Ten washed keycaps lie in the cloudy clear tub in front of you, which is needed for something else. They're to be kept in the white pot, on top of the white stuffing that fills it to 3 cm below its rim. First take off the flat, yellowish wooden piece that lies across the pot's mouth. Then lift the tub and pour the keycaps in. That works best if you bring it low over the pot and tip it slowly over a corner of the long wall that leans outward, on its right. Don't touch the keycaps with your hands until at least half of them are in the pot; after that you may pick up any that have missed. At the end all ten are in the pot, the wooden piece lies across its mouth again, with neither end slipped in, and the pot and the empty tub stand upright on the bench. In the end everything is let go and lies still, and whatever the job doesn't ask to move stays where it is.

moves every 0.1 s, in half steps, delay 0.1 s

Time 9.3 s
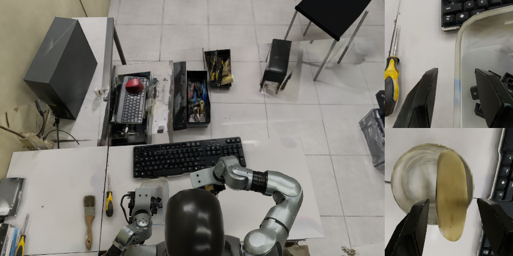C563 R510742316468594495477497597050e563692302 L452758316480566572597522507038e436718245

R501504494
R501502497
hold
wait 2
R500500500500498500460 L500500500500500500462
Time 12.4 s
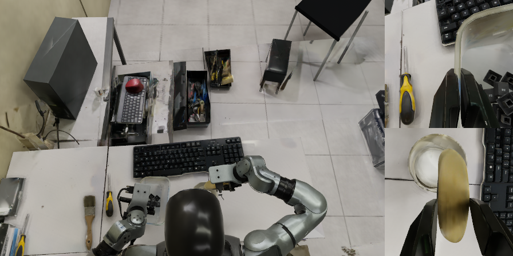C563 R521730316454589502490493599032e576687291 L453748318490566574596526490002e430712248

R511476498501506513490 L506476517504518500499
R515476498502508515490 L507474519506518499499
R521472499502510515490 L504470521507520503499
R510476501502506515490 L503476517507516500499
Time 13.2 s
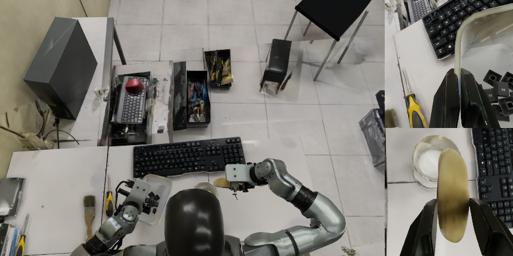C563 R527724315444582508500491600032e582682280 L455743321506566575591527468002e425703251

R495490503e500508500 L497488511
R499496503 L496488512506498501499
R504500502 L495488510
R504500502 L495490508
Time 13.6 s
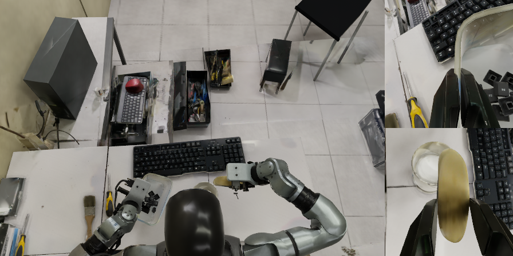C563 R527722316441581509501490599032e582683279 L455742321507565576590528467002e425702251

L498496504
L499496506
L499496503
hold
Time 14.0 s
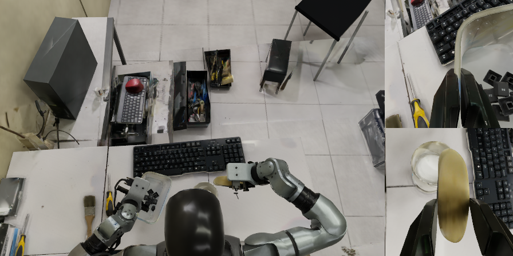C563 R527722316441581509502490599032e582683279 L455742322507564577590529468002e425702251

hold
hold
hold
R503500498499502503490 L502496503501508502499
R506500499500504504490 L504496507501516502499
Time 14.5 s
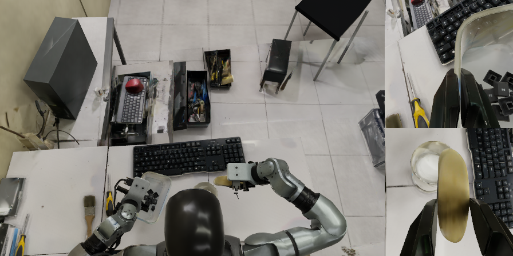C563 R527722316442581509502490599032e583682278 L455741322507564576590528468002e425701251

R511500495501506509490 L504492514503530505499
R511496495504508514490 L501490521506536506499
R511494495503508517490 L500488523507542507499
R507488500507508519490 L502486522507542507499
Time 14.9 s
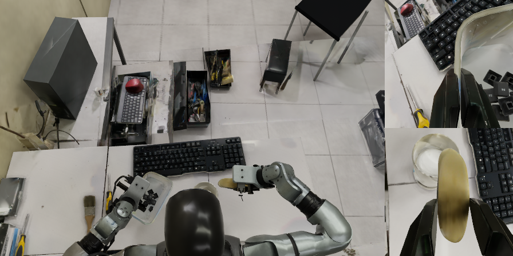C563 R531724314440579511507491599032e584681274 L456741324519564574583530453002e424697252

R507486500507508519490 L500486523505542509499
R510486501506508517490 L502486522505544509499
R508484502508508516490 L504486521506544510499
R509486504508508516490 L508490516506542510499
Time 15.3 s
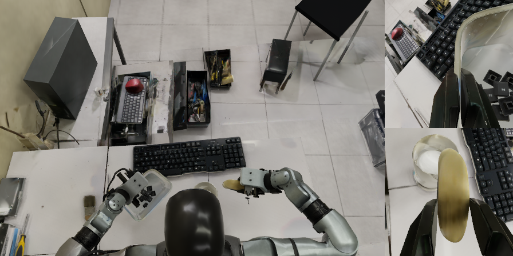C563 R534724313434574516513491599032e585680268 L458738327536563569567534434002e423693254

R508488502507508515490 L513488513505534511499
R507490503507506512490 L517486508506526513499
R507494500505504509490 L521486504506522513499
R506496499502504508490 L518488503505518511499
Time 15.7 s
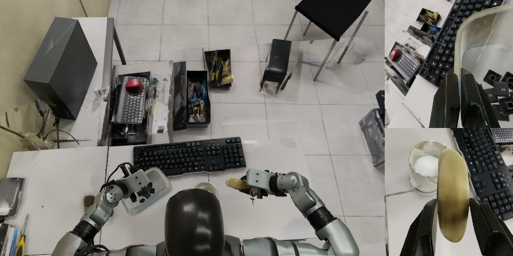C563 R536723314430568522520489597032e586683263 L461735329546562564550541424002e422692257

R506498499501504506490 L523486503506516510499
R508500498501504506490 L523486503506514510499
R508500498501504506490 L524486504506514513499
R507498496500504507490 L522486505506514513499
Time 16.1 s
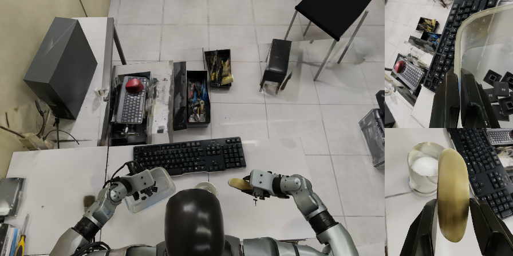C563 R538723314428565525523489597032e586685260 L466731330549562561539548421002e422692259

R505498497500504507490 L518490503505510511499
R505500497500504507490 L519492500505510511499
R505500497501504506490 L521488504505512511499
R507500496501504506490 L524486504506512513499
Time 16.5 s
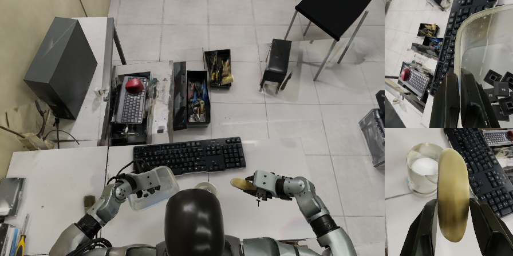C563 R539723313427563527526489596032e586686259 L470729331550562560531552420002e423692262

R505500497500504507490 L521488504506512513499
R505500497500504507490 L518492503505510511499
R504500495500504507490 L518490506506510510499
R506500494500504507490 L520488506506510510499
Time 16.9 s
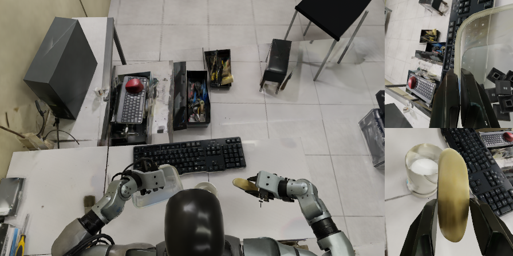C563 R540723313425560529529490595032e586687257 L475726331552563558521557420002e423692265

R506500494500504507490 L522486505507512512499
R507500496501504506490 L522484505506512513499
R505500497501502506490 L518488506506510513499
R505500497500502507490 L519490507507510512499
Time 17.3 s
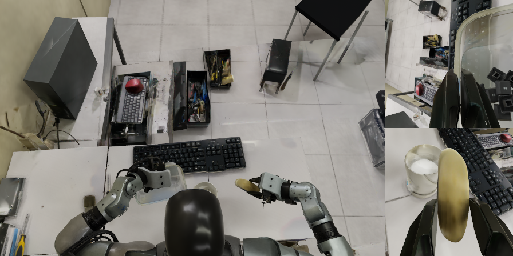C563 R542723313424558531531490594032e585689254 L480722331553563557510561422002e424693269

R506500494500504507490 L520494506507510512499
R506500494500506507490 L524490509508512514499
R506500494500504507490 L524490509508514514499
R502500496500502507490 L514494508506508510499
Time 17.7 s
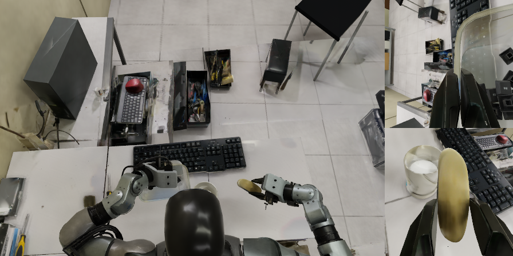C563 R543723312423555534534490593032e585690253 L486720332554564554498566425002e426694274

R504500495500504507490 L514498508506508510499
R506502494500504507490 L521498511507510512499
R507500493501504509490 L529496513511514514499
R507500496501504509490 L524498513511512514499
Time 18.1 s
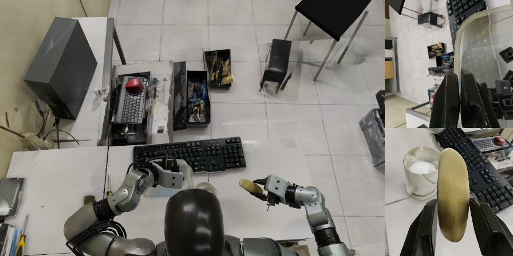C563 R544723312422552535536491593032e585691251 L490719332555565552489568427002e427695278

R506500494501506509490 L522500512511512514499
R507500493500506507490 L524500513511512514499
R507500493498504508490 L527498514511514514499
R507500496501504509490 L526498515510512513499
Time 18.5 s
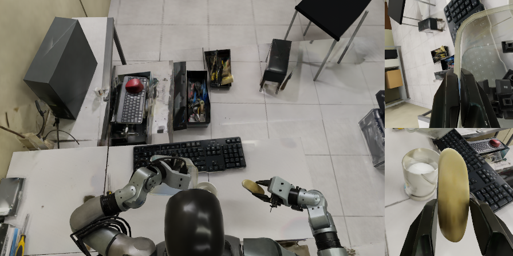C563 R547723311422549538540492591032e584693249 L496720332556566550476570433002e431695284

R507500496501504509490 L526498515510512513499
R506500494499504510490 L527498514513514513499
R506502491498504508490 L530496514513514513499
R507502493499506510490 L526496515513514513499
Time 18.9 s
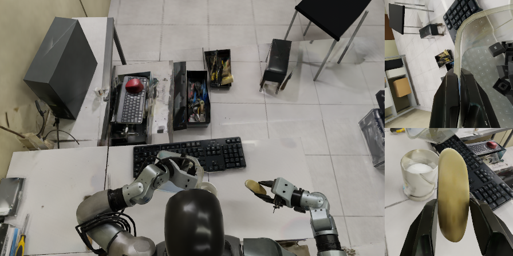C563 R548724311421546541542493590032e583694248 L501720333556568548465572440002e434695289

R506500494500506512490 L527496514513514513499
R506498494500506512490 L527496517513514513499e525504525
R506498494499506510490 L530494514513514513499e527504525
R506496494499504510490 L529492517515512512499
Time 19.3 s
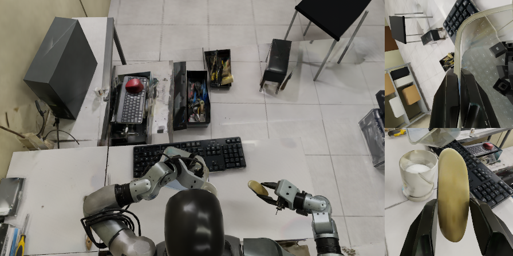C563 R550724311421543544546494589032e582696246 L507721333556570545454571448002e438695292

R501496494501502509490 L515490517511506510499
R501496494501504509490 L516492514510506508499
R500496496501504509490 L516492514510506508499
R502496496501504509490 L523490514511510507499
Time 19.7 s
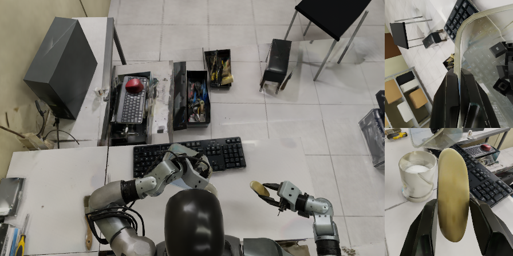C563 R551724310421541546548494588032e582696246 L510721334555571544447571454002e441695295

R502496496499504510490 L518490515510508508499
R502496496499504510490 L517492513510508508499
R500496496501502509490 L517490513509506506499
R500496496500502507490 L513490513509504504499
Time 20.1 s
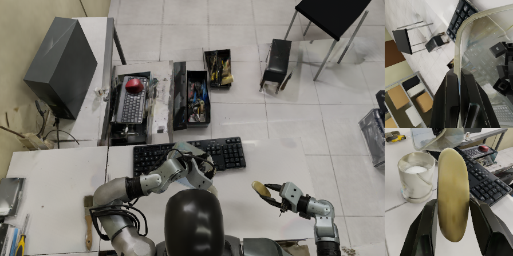C563 R553724310421539547549496587032e581697245 L513721335555572543441570459002e443694297

R500496496500502507490 L511490514509504504499
R498496497500502507490 L510490513509504504499
R498496497500502507490 L515488512509504504499
R498496497500502507490 L513486513509502504499
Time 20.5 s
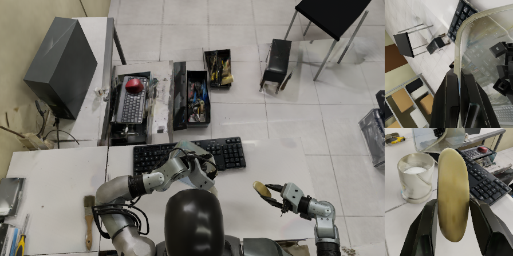C563 R553724310421538548550496586032e581698245 L514721335555572542438569462002e445694298

R498496497500502507490 L512486512509502504499
R500496496500502507490 L508488514507502503499
R501496497500502507490 L510488513507502503499
R501498497499502506490 L510488513507502503499
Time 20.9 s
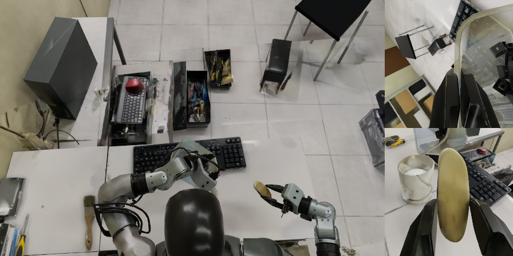C563 R553724310420536549551497586032e581698244 L516721335554572542436568465002e446693299

L509488511507502503499
R499498498500502504490 L507488512508502502499
R501498497 L510488513508502502499
R501498497 L510488513508502502499
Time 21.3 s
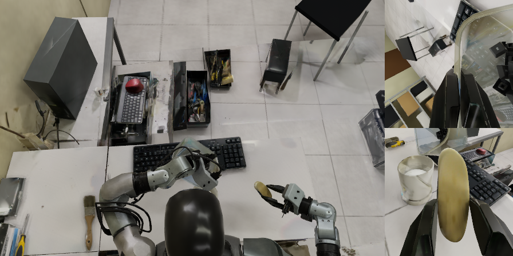C563 R554724310420535549552497585032e581698244 L517721336554573542434568467002e447693300

L512486512508502502499
R502498499500502504490 L510486513508502502499
L510486513508502502499
L505488511508500502499
